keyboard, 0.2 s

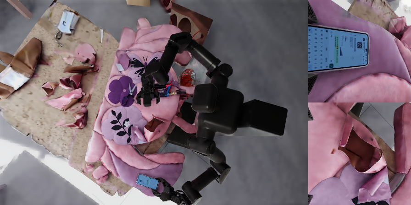R -40 1223 212, 3 92 -38, -100 1 -5, 103. L -4 1435 -360, -72 65 24, 30 -3 95, 77. Camera 1536, 0 98 18, 100 0 0

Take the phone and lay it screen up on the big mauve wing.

L> f1 x42
